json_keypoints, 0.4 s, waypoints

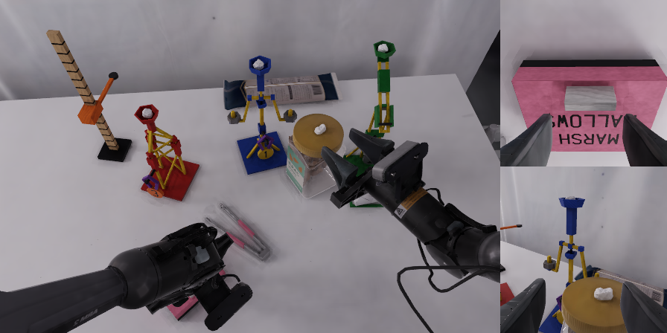R 385 -137 211, 83 56 -2, 56 -83 0, 54. L 234 123 61, 22 18 -96, -65 76 -1, 47. Camera 3 5 707, 58 1 -82, -4 -100 -4
{"right": {"points": [285.6, -203.8, 212.7, 364.7, -106.3, 210.9, 405.9, -167.9, 210.6]}, "left": {"points": [207.5, 101.6, 175.7, 211.7, 148.6, 60.4, 255.6, 97.8, 60.8]}}

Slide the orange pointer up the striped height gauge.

{"right": {"points": [285.6, -203.8, 212.7, 364.6, -106.1, 210.9, 405.9, -167.9, 210.5]}, "left": {"points": [239.6, 136.5, 212.4, 255.7, 158.3, 90.7, 313.1, 129.5, 112.0]}}
